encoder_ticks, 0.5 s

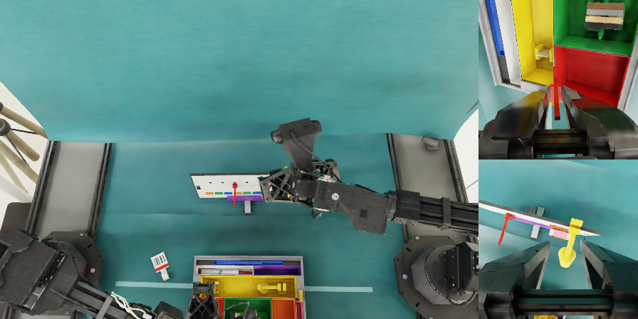R joints -11 -2 5 -30 71 68, 173 -88 272, 52 18 -83, 29 -96 -2, 32. L joints -23 19 12 24 71 -35, -76 91 83, 42 0 -91, -91 -2 -42, 11. Camera -147 -4 1031, 42 3 -91, 2 -100 -2
1928,2029,2106,1711,2858,2823,32,1782,2262,2187,2324,2859,1653,11

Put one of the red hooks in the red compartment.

1938,2091,2060,1689,2957,2978,32,1780,2261,2182,2319,2860,1655,0
